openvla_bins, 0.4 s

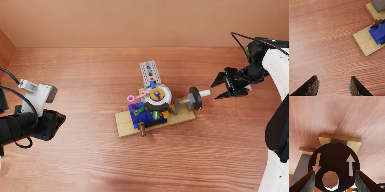R 266 -16 719, -52 40 76, 22 92 -33, 45. L -247 57 543, 21 -8 97, 96 22 -19, 36. Camera 754, -6 -49 -87

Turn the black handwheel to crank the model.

136 126 128 128 128 128 125 128 128 128 128 128 128 102
